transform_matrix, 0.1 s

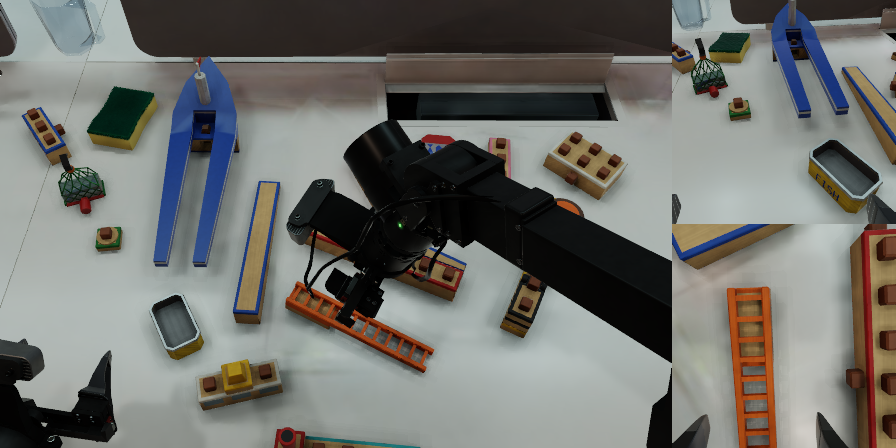R 353 -20 99, 15 32 -94, 90 -44 0, 52. L 240 278 122, 95 -11 -28, -11 -99 0, 89. Camera -3 -8 719, 57 2 -82, 3 -100 0
right matrix: 0.410 0.899 0.151 0.353 0.841 -0.437 0.319 -0.020 0.353 -0.003 -0.936 0.099; gripper: 0.052
left matrix: 0.279 -0.111 0.954 0.240 -0.028 -0.994 -0.108 0.278 0.960 0.003 -0.281 0.122; gripper: 0.089

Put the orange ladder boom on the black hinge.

right matrix: 0.384 0.911 0.152 0.352 0.849 -0.413 0.330 0.000 0.363 0.002 -0.932 0.089; gripper: 0.051
left matrix: 0.279 -0.111 0.954 0.240 -0.028 -0.994 -0.108 0.278 0.960 0.003 -0.280 0.122
